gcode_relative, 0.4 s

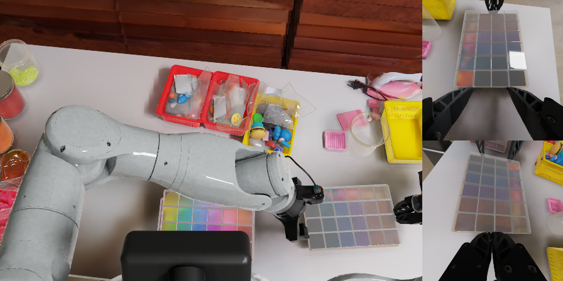R 294 -432 42, 9 51 -86, 99 6 14, 0. L 288 -223 45, 2 -45 -89, -100 -5 0, 64. Camera -64 -26 1059, 47 0 -88, 0 -100 0

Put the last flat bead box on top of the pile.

T1 G91 G1 X-0.4 Y-0.4 Z8.4 A-0.1 B0.0 C0.0 S0.0
T2 G91 G1 X0.6 Y0.1 Z8.8 A0.0 B-0.2 C0.0 S63.4
